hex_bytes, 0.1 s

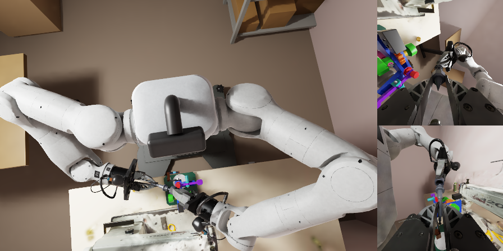R -119 816 -90, 98 2 -21, -21 7 -98, 8. L -48 777 -105, -81 47 35, -49 -87 3, 28. Camera 1047, 0 99 16, 100 0 0

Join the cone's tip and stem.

800800800800800800FFF8048018188017F27E2FFF
